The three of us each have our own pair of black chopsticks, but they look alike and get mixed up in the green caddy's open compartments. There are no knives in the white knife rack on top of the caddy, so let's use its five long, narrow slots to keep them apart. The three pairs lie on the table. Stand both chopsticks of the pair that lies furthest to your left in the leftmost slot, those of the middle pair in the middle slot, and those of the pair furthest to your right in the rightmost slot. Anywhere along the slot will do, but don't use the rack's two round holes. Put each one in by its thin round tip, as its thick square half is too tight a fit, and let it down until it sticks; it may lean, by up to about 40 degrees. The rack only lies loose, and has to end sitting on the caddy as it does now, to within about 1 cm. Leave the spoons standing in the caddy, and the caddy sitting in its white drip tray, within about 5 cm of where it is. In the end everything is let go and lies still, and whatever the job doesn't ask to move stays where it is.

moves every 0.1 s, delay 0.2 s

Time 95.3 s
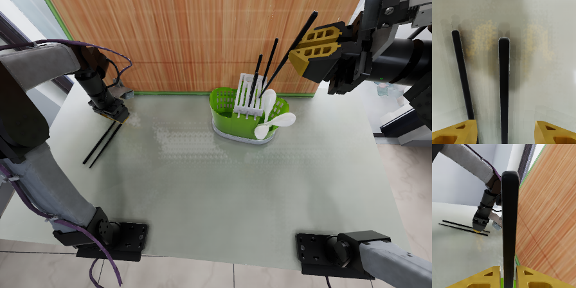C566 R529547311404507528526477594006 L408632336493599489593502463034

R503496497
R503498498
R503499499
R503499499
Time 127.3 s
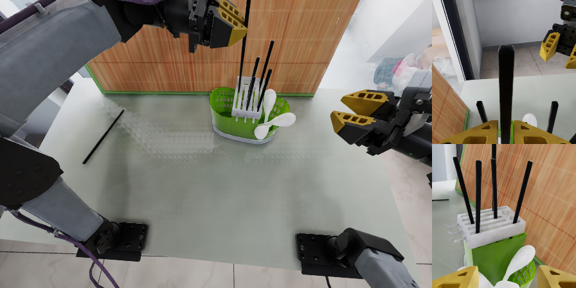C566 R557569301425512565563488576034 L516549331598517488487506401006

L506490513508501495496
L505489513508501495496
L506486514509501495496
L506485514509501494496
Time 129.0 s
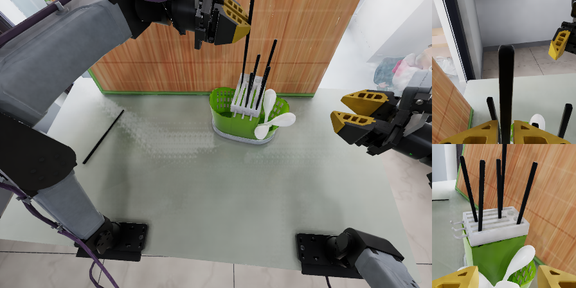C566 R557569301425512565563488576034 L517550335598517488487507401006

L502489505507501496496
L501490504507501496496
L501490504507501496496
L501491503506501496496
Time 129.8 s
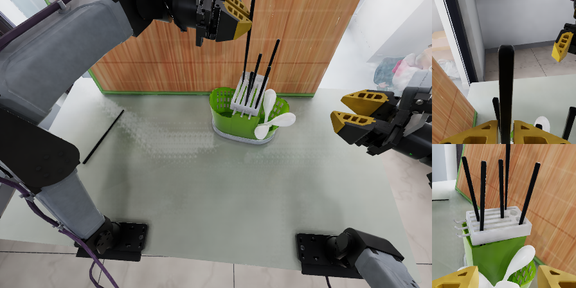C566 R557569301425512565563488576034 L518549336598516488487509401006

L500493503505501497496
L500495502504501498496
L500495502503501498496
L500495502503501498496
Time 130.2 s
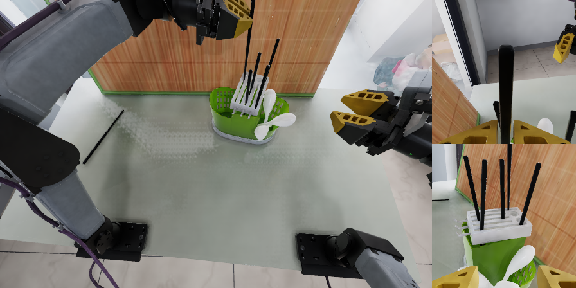C566 R557569301425512565563488576034 L518548336598515489487511401006

L500495502503501498496
L500498502503501498496
L501500502502501498496
L501502503
L501505503500501499496
L501508503
L501510502498501500496
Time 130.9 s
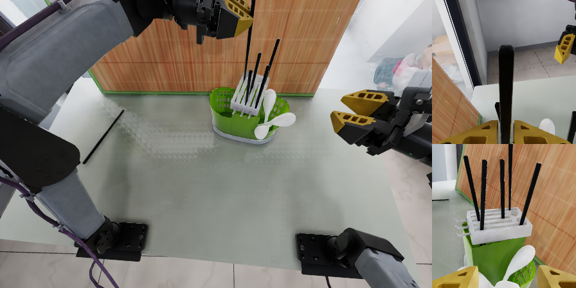C566 R557569301425512565563488576034 L518547336598514489487512402006

L500511502
L500512502498501501496
L500515502497501501496
L500515501497501501496
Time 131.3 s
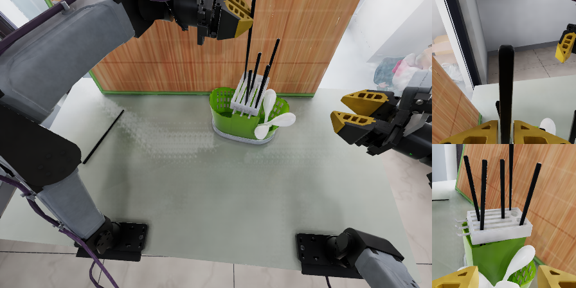C566 R557569301425512565563488576034 L518549337598515489487512402006

L500516501497501501496
L500516502496501501496
L501518502496501502496
L501520503495501502496
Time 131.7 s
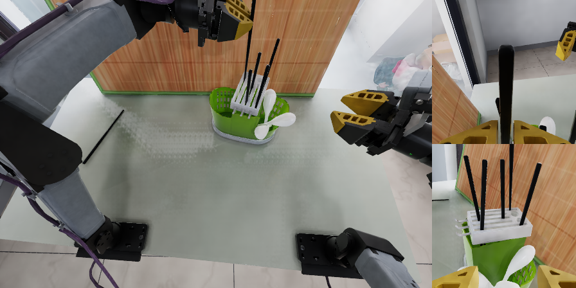C566 R557569301425512565563488576034 L519550337598515489487511402006

L501522504495501502496
L501524504494500503496
L502526505494500503496
L502528505493500503496
L502530505493500503496
L502532506492500504496
L500500500500500500496
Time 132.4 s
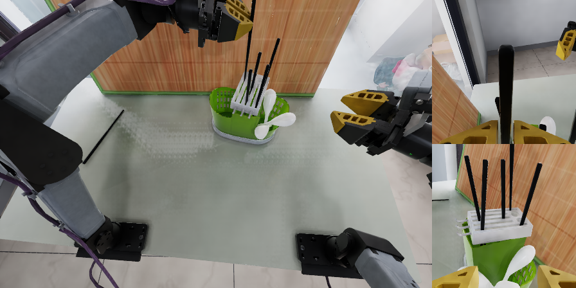C566 R557569301425512565563488576034 L519550337598514488487512402006

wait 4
L499501498
L498502496
L498503494499500501496
L497504492498500501496
L497506492
L497508493497500502496
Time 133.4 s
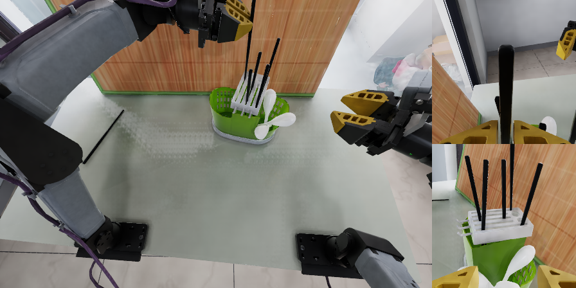C566 R557569301425512565563488576034 L519550337598514488487512402006

L498510495496500502496
L499512496495500503496
L499514497495500503496
L500516497494500503496
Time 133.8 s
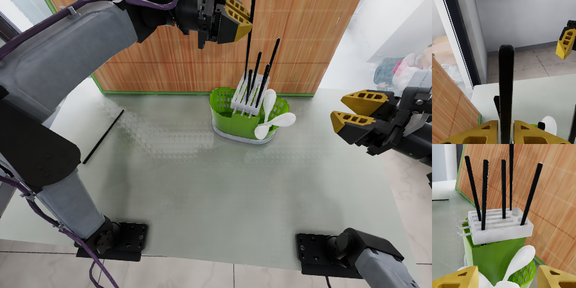C566 R557569301425512565563488576034 L518551337598514488487512402006

L500518498494500503496
L500520499493500503496
L501522500493500504496
L500500500500500500496
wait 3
L499496497
L498492495501500499496
L497491492
L496491490
L495491489
L494491487
L494491485
L495490487
L496490489
L496488490
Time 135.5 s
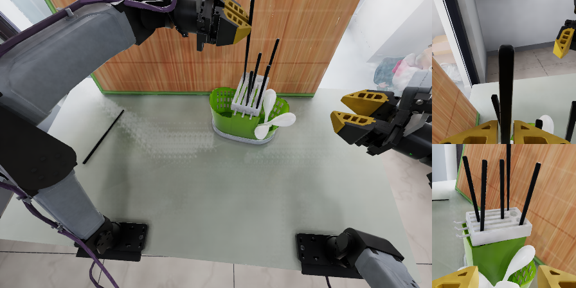C566 R557569301425512565563488576034 L518551336598514488487511402006

L496488490
L496489490
L497488490
L497488490
L497488491
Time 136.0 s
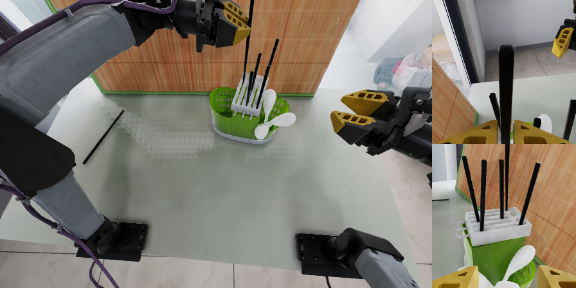C566 R557569301425512565563488576034 L518551335598514488487511401006

L496488491
L496488491
L497488491
L497488491
L497488491
L496488491
L496488491
L497488492
L498490493
L498491494
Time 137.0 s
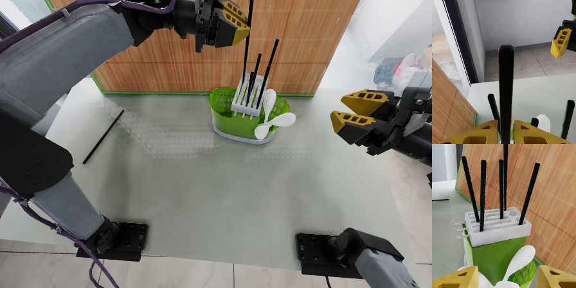C566 R557569301425512565563488576034 L517551335598514488487511401006

L498491495
L498491495
L498491494
L498491494
L498491494
L498491495
L498491495
L498491495
L499492496
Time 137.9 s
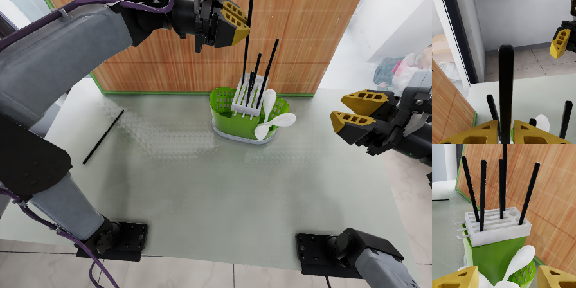C566 R557569301425512565563488576034 L517550334598514488487511401006

L499493497
L499493497
L499493497
L499496498501500500496
L499498498
L500500498
L500502498500500500496
L500505499499500501496
L500506500
L501506500
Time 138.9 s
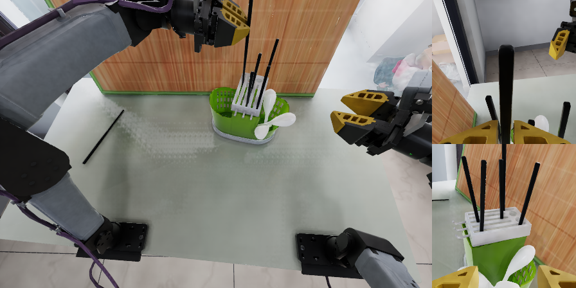C566 R557569301425512565563488576034 L517551334598514488487510401006

L501509501498500501496
L501511502
L501511503
L502512503498500502496
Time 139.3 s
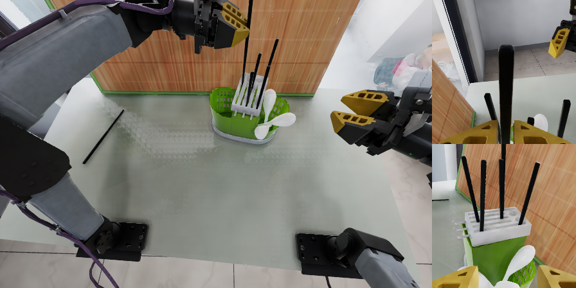C566 R557569301425512565563488576034 L517551334598515488487509401006

L502512504
L503514504497500502496
L503516505497500502496
L503518506496500502496
L503520506496500502496
L504522507496500503496
L504524507495500503496
L504526508495500503496
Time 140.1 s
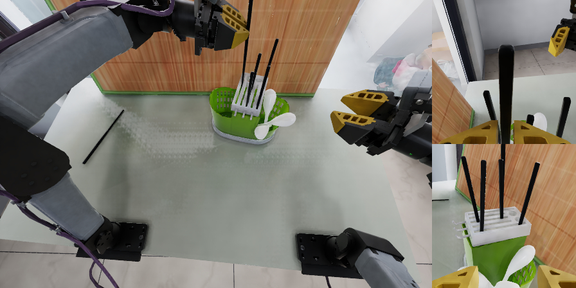C566 R557569301425512565563488576034 L517552334598515488487508401006

L504526508495500503496
L504526507495500503496
L504527507494500503496
L504528507494500503496
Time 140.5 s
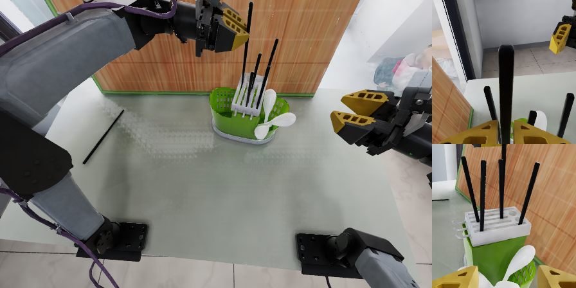C566 R557569301425512565563488576034 L517554335598515488487507401006

L504528506494500503496
L504527506494500503496
L503526505495500503496
L503525505495500503496
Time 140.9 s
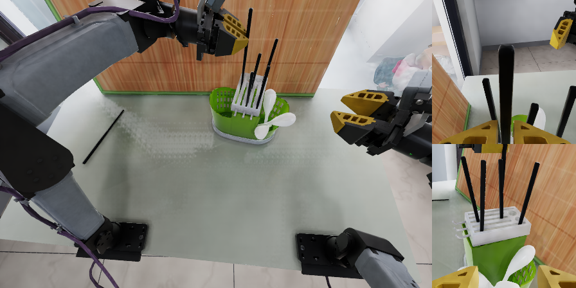C566 R557569301425512565563488576034 L517557335598516487486504401006

L503526505495500503496
L503526505495500503496
L503527505494500503496
L503525505495500503496
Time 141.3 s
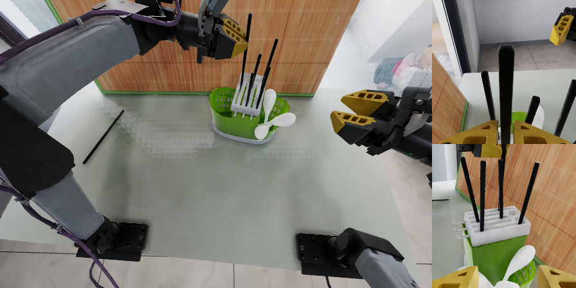C566 R557569301425512565563488576034 L517559335598517487486502401006

L503522505496500503496
L503520505496500502496
L503519505496500502496
L503519505496500502496
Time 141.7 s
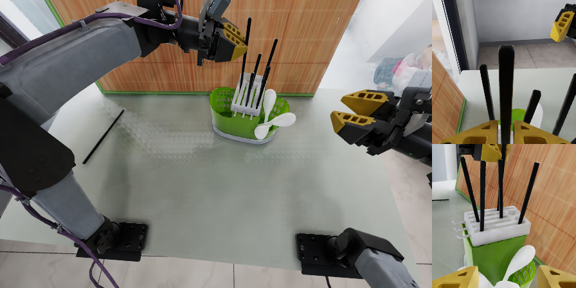C566 R557569301425512565563488576034 L517561335598517487486501401006

L503519505497500502496
L503519505497500502496
L503519505497500502496
L503519505496500502496
L503519505496500502496
L502517504497500502496
L502513503
L502510503
L502511503
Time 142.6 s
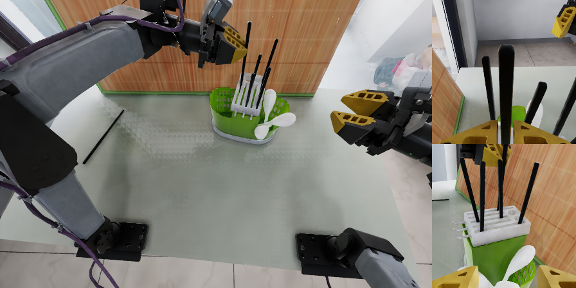C566 R557569301425512565563488576034 L518563335597518486486499401006

L501510503
L501510503
L502510503
L502510502
L502510502
L502510503
L501510503
L501510503
L501510503
L502510503
L502510502
L502509502
L501508502
L501508502
L500507502500500500496
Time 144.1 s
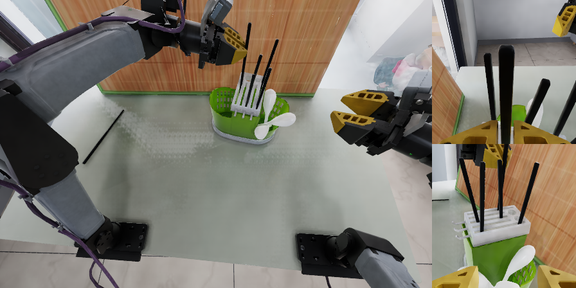C566 R557569301425512565563488576034 L518563336597518486486498401006

L500507501502500499496
L500507500503500499496
L501504499505501498496
L500503499505500498496
L500503499505500498496
L500503499504500498496
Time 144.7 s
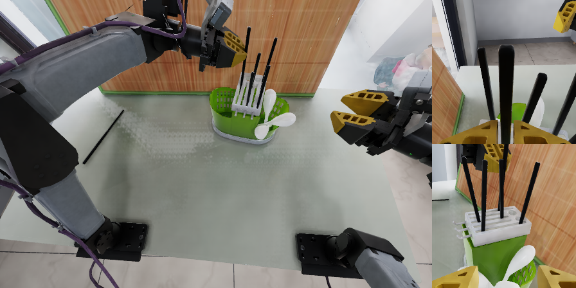C566 R557569301425512565563488576034 L518566336597517486486500401006

L499503499503499499496
L499506500
L500500500500500500496
L500500500
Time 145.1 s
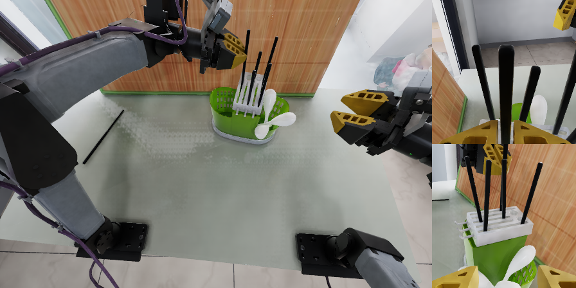C566 R557569301425512565563488576034 L518566336598516486486504401006

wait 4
L500500498
L500500497
L499500496
L499500495
L498500494
L498500493
L498500492
L498500491
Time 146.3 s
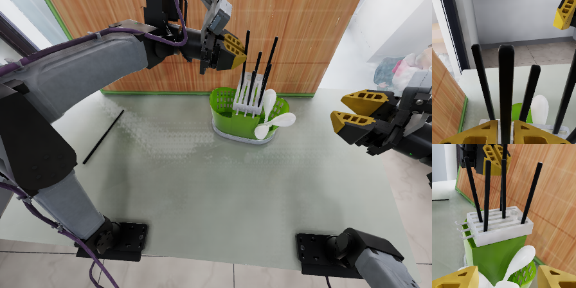C566 R557569301425512565563488576034 L518567336598516486486504401006

L498499492
L498499493
L499497493
L499497493
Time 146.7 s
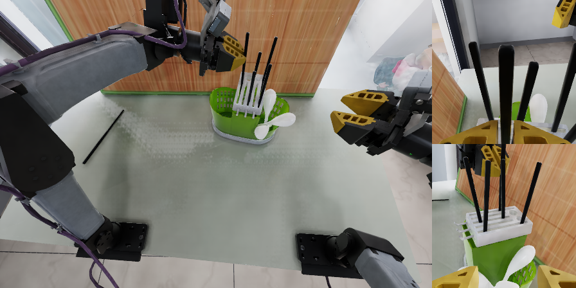C566 R557569301425512565563488576034 L518567335598516486486504401006

L499497493
L499497493
L499497493
L499496494
L499494495
L500494495
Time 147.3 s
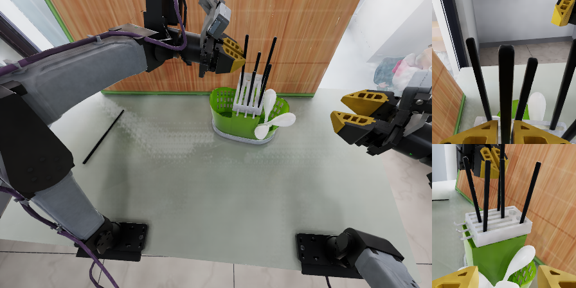C566 R557569301425512565563488576034 L517568335598516486486503401006

L500494495
L500493495
L499494495
L499494495
L500494495
L500493495
L500493495
L500493495
L500493495
L499493495
L500494495
L500494496
L500494497
L500495497
L500495497
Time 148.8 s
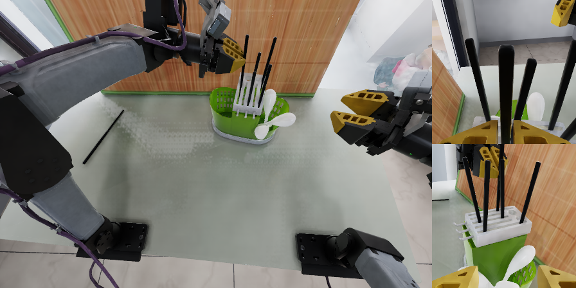C566 R557569301425512565563488576034 L517568334598517487486502401006

L500497497500501500496
L500499497
L501501498
L501502498500501500496
L501505498499501500496
L501507498
L502508497498501501496
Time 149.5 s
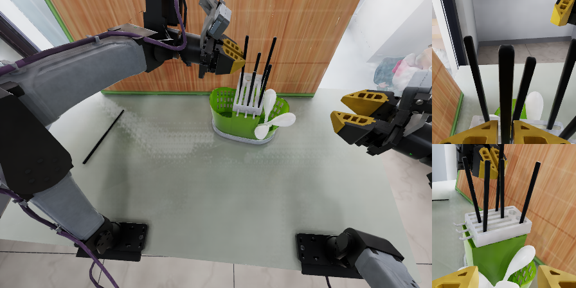C566 R557569301425512565563488576034 L517568334598517486486501401006

L502508497
L502510497498501501496
L502512496497501501496
L502514495496502502496
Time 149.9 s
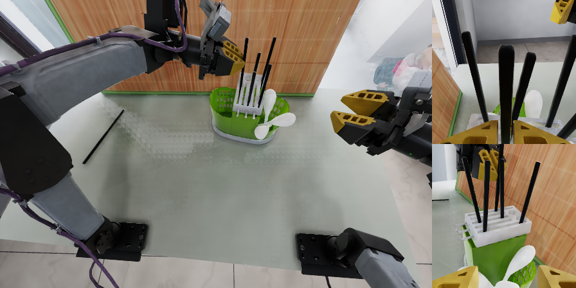C566 R557569301425512565563488576034 L517569334598517486486500401006

L502516495496502502496
L502518495495502503496
L502519494494502503496
L502521494494502503496
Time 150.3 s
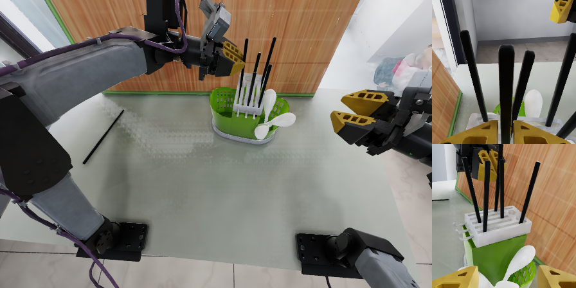C566 R557569301425512565563488576034 L517570333598517486486501401006

L502523494494502503496
L500500500500500500496
L500500500
hold
hold
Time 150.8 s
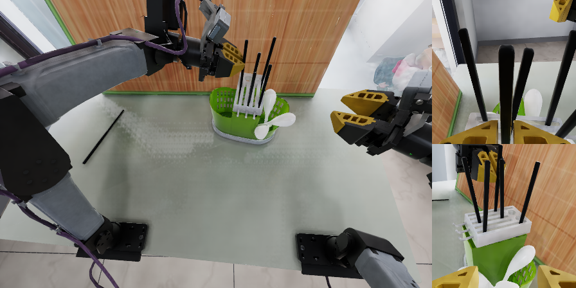C566 R557569301425512565563488576034 L517570333598517486486501401006

L500503500
L501506500498500501496
L501508500
L501510500497500501496
L501512500497500502496
L501515500496500502496
L502517500496500502496
L502519500495500503496
L502521500495501503496
L502522500494501503496
L502524500494501503496
L502527500493501504496
L502529500493501504496
L502531500492501504496
L502533500492501504496
L502535499491501505496
L502536499491501505496
L502538499490501505496
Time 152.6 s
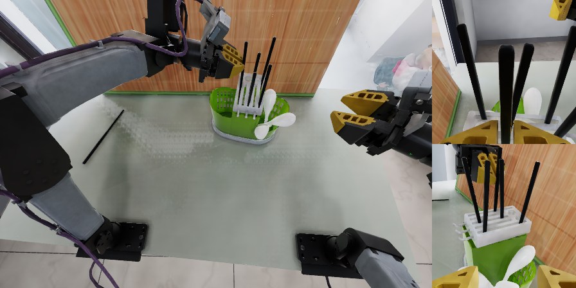C566 R557569301425512565563488576034 L517571333598517486486501401006

L502539499490501506496
L502541499489500506496
L502543499488500506496
L502545499488500507496
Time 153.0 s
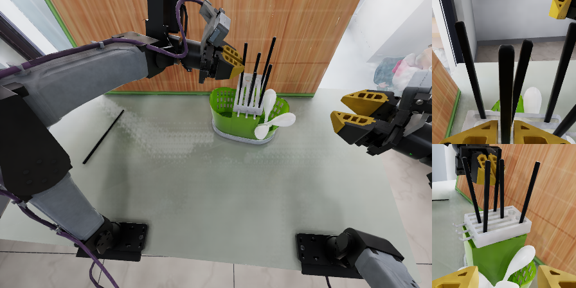C566 R557569301425512565563488576034 L517571333598517486486501401006

L502545499487500507496
L502539501489500506496
L502538501489500506496
L502538501489500506496
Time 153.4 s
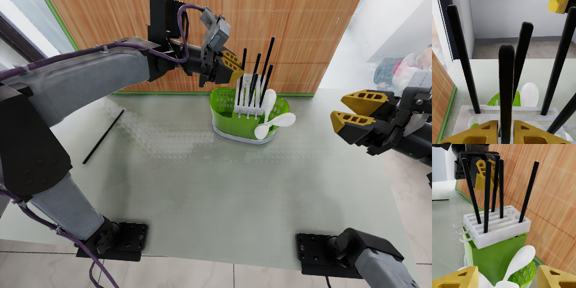C566 R557569301425512565563488576034 L517574332597517485485498401006

L502537501490500506496
L502537501490500506496
L502529502493500505496
L502521502495500503496
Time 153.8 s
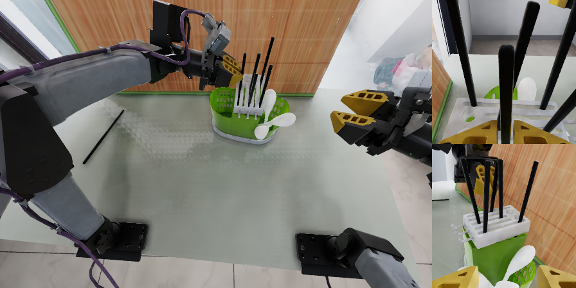C566 R557569301425512565563488576034 L517579332597520484486492401006

L502517503497500502496
L502517503497500502496
L502517503497500502496
L502516503497501502496
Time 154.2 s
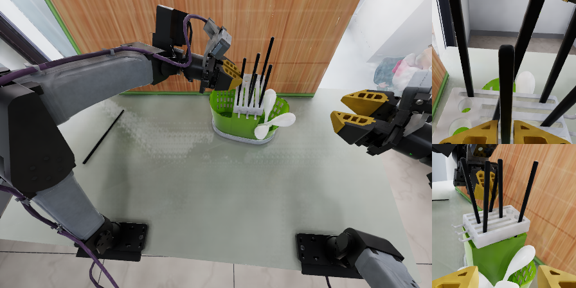C566 R557569301425512565563488576034 L517580331597521484486490402006

L502516503497501501496
L502516503
L502516503
L502516503
L502516503
L502515503
L503516503
L502513503
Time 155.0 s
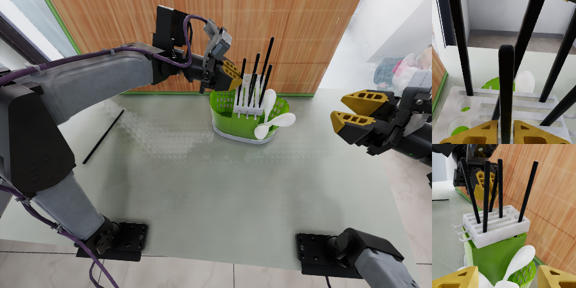C566 R557569301425512565563488576034 L517581331596521484486489402006

L502510502
L502508502
L502508502
L502508502
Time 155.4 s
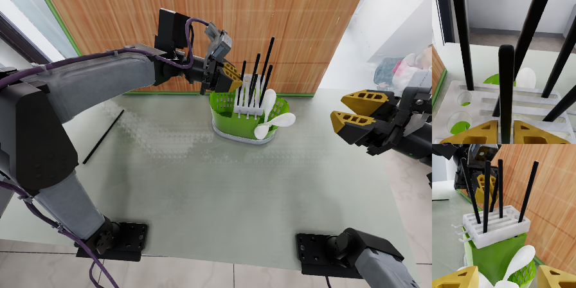C566 R557569301425512565563488576034 L517582332596521484486488402006

L502508502
L501508502
L501506502
L501503501
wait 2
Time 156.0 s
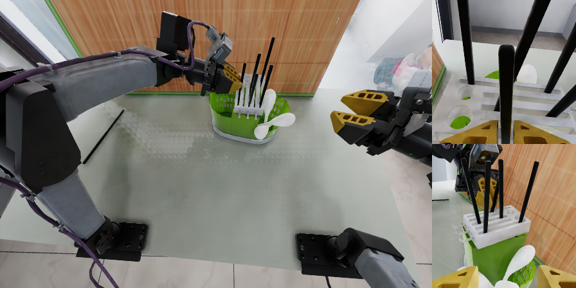C566 R557569301425512565563488576034 L517584332596522483486486402006

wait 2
L500500500500502498496
L500499499500503498496
L500498499500503497496
L499497498500504497496
L499495498500504496496
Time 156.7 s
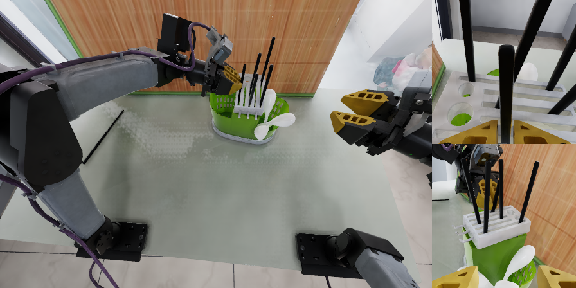C566 R557569301425512565563488576034 L517586332596522483486485402006

L499494497499505496496
L499494498499505496496
L498494498499505496496
L498494499499504497496
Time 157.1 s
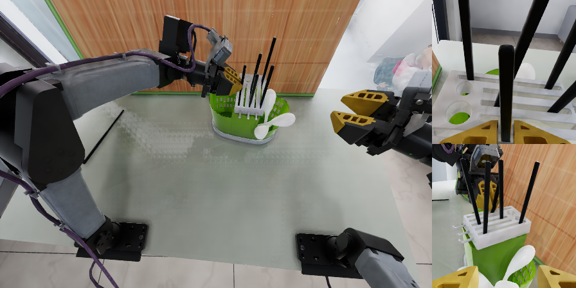C566 R557569301425512565563488576034 L518586332596520480483485403006

L498494499499504497496
L499494499499503498496
L499494500499503498496
L498494500
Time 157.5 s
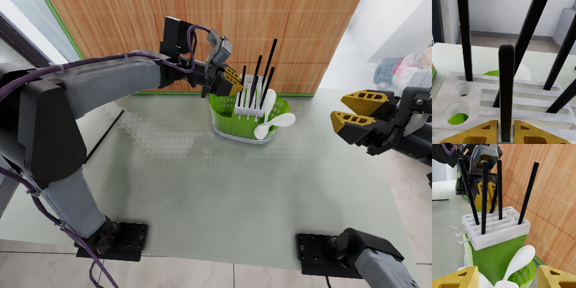C566 R557569301425512565563488576034 L518585331596518478480485403006

L498494501
L498494501
L498494501
L498494501
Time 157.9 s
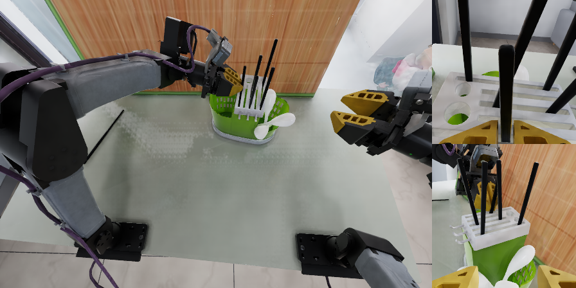C566 R557569301425512565563488576034 L518585331596517477479485403006

L498494501
L499494500
L499494501
L499495500
L498495500
L498495500
L499495500
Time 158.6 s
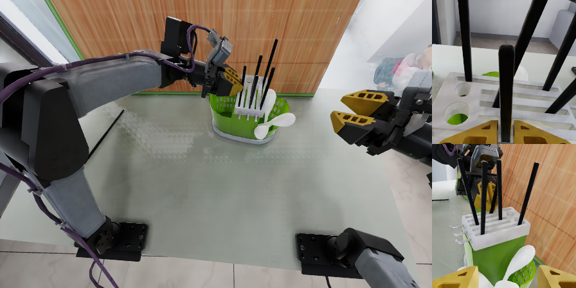C566 R557569301425512565563488576034 L518585331596517476479484404006

L499495500
L499495500
L499495500
L499495500
L499495500
L498495500
L498495500
L498495500
L499495500
L499495500
L499495500
L499495500
L499495500500501499530
L499495500501501499530
L499495500501501499522
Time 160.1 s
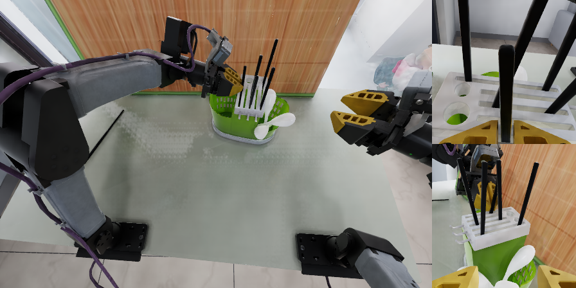C566 R557569301425512565563488576034 L518585330596517475478484404013

L499497501
L499497501
L499497501
L500497501
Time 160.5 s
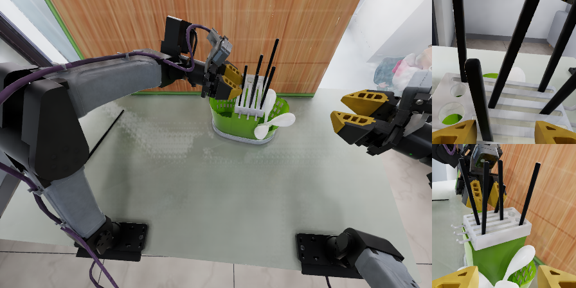C566 R557569301425512565563488576034 L518585330595516475477484404034

L500497501
L500497501
L493491503501498499500
L486485506502496499500
L469482510502492500500
L454479512502488501500
L436491512498482506500
L426504510495478510500
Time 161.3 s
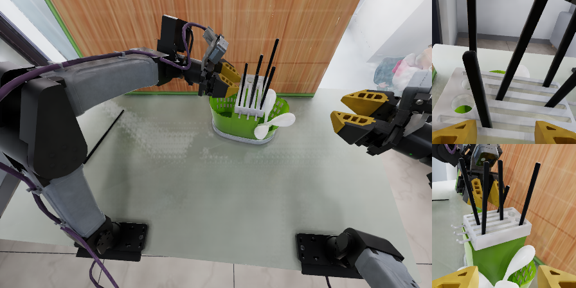C566 R557569301425512565563488576034 L512584334597517480483483403034

L423521504490477514500
L424534498486477515500
L424537491486477516500
L424535486487478516500
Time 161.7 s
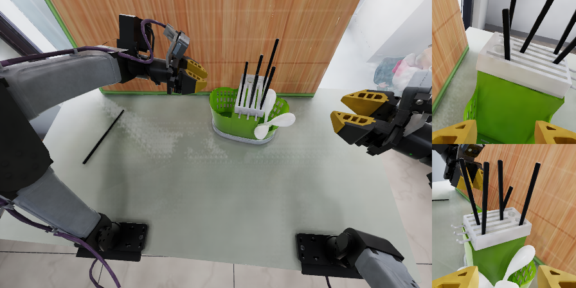C566 R557569301425512565563488576034 L488588338597524500507473404034

L423530483490478517500
L423527481492478518500
L423529478493478520500
L424530475494479522500
